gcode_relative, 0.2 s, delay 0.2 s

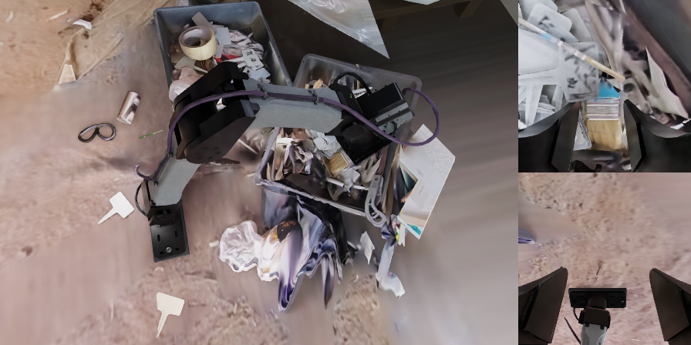R 277 -277 300, 45 0 -89, -2 -100 -2, 87. L 478 276 36, 47 12 -88, 26 -97 0, 47. Camera 198 -13 772, 5 36 -93, 97 -22 -3

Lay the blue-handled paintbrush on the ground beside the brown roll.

T2 G91 G1 X-0.7 Y0.4 Z-3.7 A0.3 B0.5 C0.0 S47.4
